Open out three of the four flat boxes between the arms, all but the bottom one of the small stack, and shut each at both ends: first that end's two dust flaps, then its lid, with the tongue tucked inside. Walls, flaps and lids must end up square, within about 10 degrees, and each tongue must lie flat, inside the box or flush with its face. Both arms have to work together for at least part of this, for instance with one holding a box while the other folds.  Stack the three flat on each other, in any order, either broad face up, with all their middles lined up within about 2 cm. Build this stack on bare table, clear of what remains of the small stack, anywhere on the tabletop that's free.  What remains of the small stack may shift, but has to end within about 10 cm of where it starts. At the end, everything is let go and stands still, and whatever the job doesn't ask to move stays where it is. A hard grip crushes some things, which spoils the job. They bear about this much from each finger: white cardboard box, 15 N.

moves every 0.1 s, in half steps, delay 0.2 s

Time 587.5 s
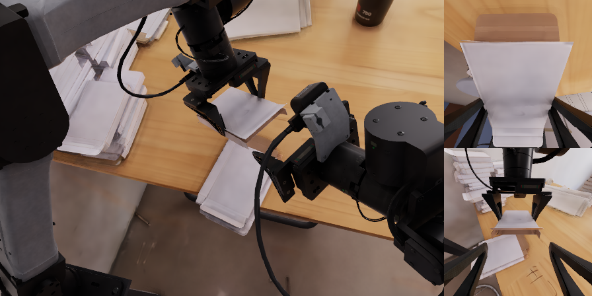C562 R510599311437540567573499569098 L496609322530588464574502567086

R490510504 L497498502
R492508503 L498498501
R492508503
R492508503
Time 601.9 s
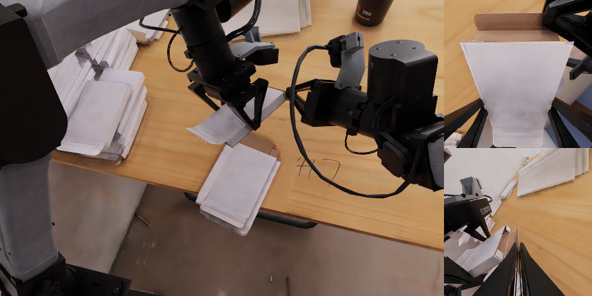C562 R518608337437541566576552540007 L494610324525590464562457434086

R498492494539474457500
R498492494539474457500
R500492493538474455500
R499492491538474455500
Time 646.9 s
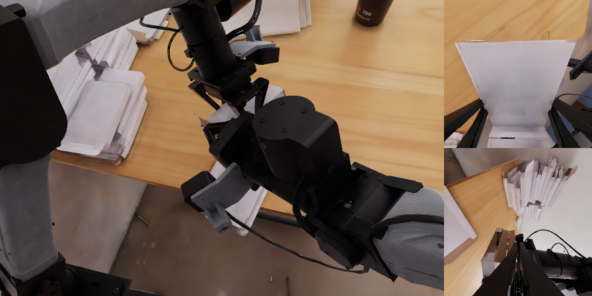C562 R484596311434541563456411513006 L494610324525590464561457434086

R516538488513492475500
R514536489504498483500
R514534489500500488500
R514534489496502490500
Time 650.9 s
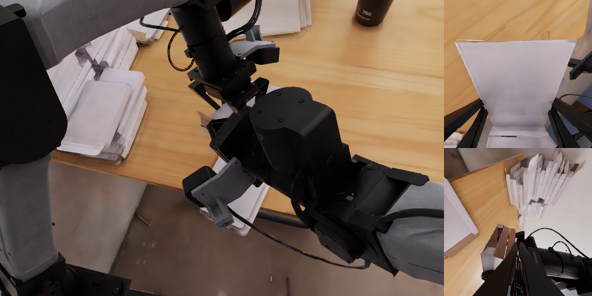C562 R485595312438545564454413517006 L494610324525590464561457434086

hold
R506492491498502504500
R514486481494504506500
R522482474490506511514
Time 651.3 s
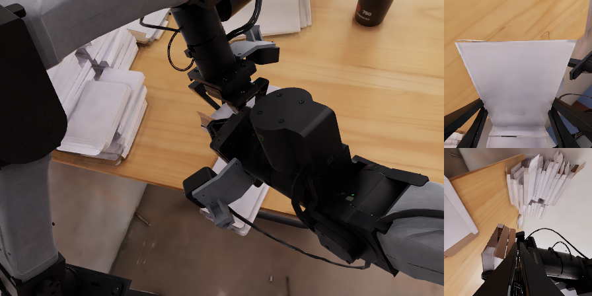C562 R485596312438545564454413517006 L494610324525590464561457434086

R525468472488510519514
R529474479484514527540
R533494484479516530540
R529508493475518532529
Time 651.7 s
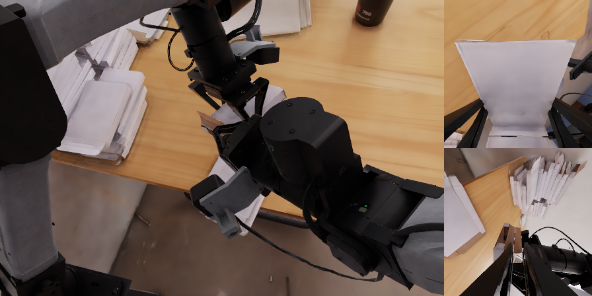C562 R488597309438547563456413522028 L494610324525590464561457433086

R526508500474518533511
R512500511479516530500
R499498517483512525500
R486502523487508517500
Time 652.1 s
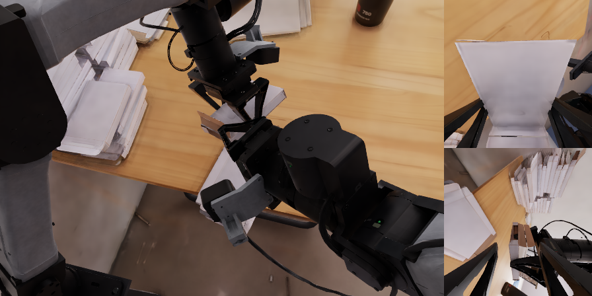C562 R492600307438546563468411534066 L494610324525590464561457433086

R482512528490506511500
R484496527495504510500
R480484529499504510500
R480486532499504510500 L506498494
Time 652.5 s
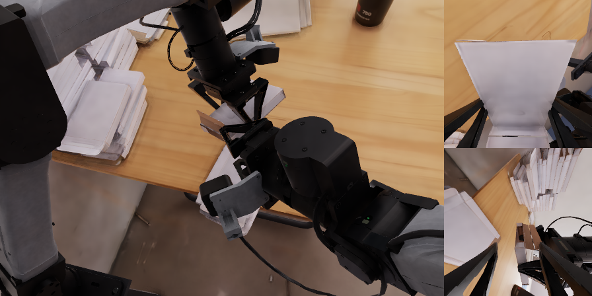C562 R491604309437547562474412540066 L493610325523591466561459432086

R482486528500504507500 L509496492495500496500
R487486520500504507500 L513496487494500494500
R488486515500504507500 L515496483493500493500
R486488511500504507500 L514496484494500494500
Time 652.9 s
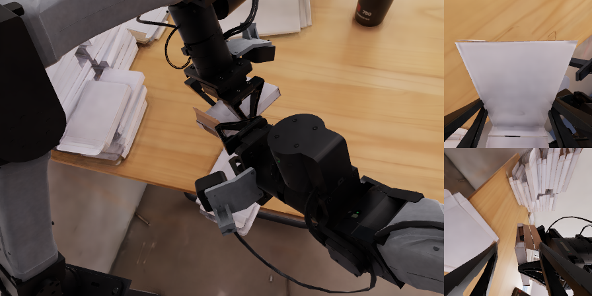C562 R489605310437546562475412540066 L492611326522592468562461432086

R488490510500502504500 L514496484492500495500
R488492507504500502500 L513496483492498495500
R487494506508498497500 L514496484492498495500
R489496505512496493500 L514496484492498495500
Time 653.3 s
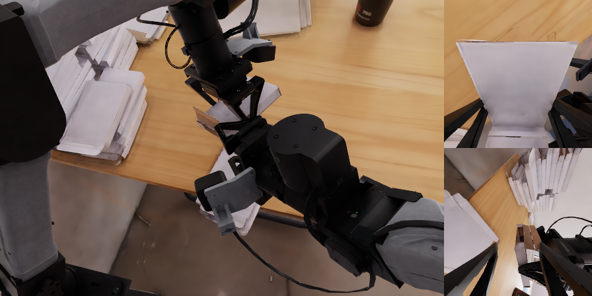C562 R489605310437546562476412540066 L492611326523592468561461431086

R492500505514494489500 L514496481492498495500
R494502506518492487500 L513496483492498495500
R496502505518490484500 L514496481492498495500
R496504505517490482500 L514496481492498495500
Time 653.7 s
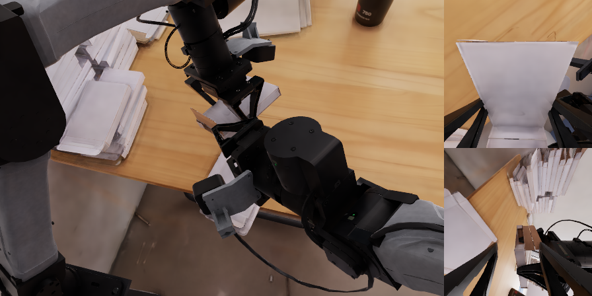C562 R488605310437545563472411535066 L492611327523592468561461431086

R496502505513492487500 L514496481492498495500
R495502503509496492500 L514496481492498495500
R495502503505498497500 L513496483492498495500
R495502503 L514496481492498495500
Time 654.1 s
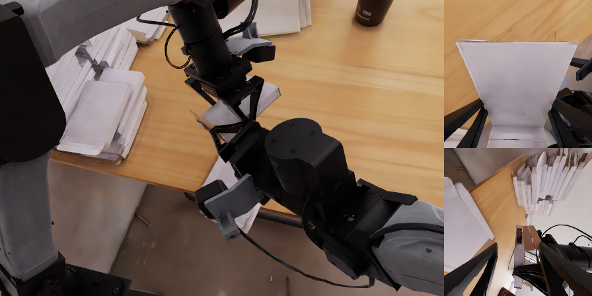C562 R488605310437545563464411527066 L492611327523592468561461431086

R495502503 L513496483492498495500
R495502503 L513496483492498495500
R495502503 L513496483492498495500
R495502503 L513496483492498495500
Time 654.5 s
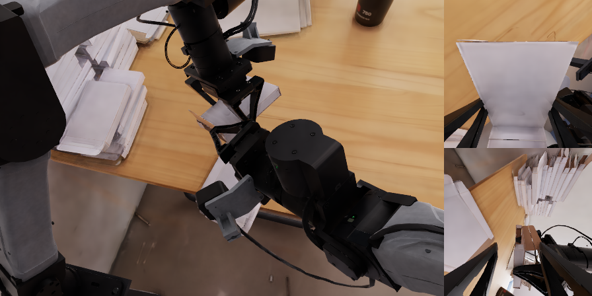C562 R488605310437544564463411525066 L492611327523592468561461431087

R495502503 L513496483492498495500
R493502504 L513496483492498495500
R495502503 L513496483492498495500
R495502503 L513496483492498495500
R495502503 L513496483492498495500
R502496496 L513496483492498495500
R508492490 L513496483492498495500
R510488489 L513496483492498495500
R510488486 L510498486494498499500
R510486486 L504500491
R512484485 L501500494
R511484488
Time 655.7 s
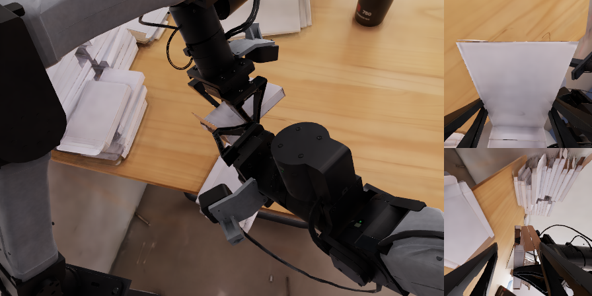C562 R490604308437544564463411525066 L495610325526590465560457432087

R510482489 L494502502
R508482490 L490504506
R506482494 L488504507
R504484495 L488504510
